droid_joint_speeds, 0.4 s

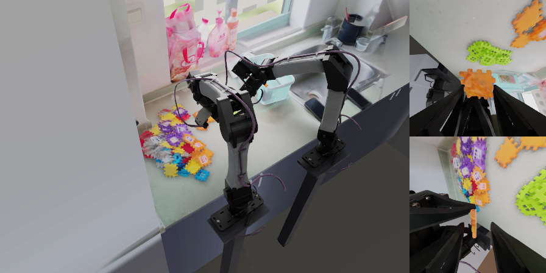R joints 28 98 70 -35 -36 43, 300 45 168, 4 69 -72, -7 -71 -70, 44. L joints -13 100 80 -64 34 -100, 309 63 170, -5 -57 -82, 100 -7 0, 47. Camera -376 655 1093, 52 -38 -76, -58 -81 1

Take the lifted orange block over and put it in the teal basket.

[0.00, 0.00, 0.01, 0.00, 0.00, 0.00, 0.51, 0.00, 0.00, 0.00, 0.00, 0.00, 0.00, 0.98]
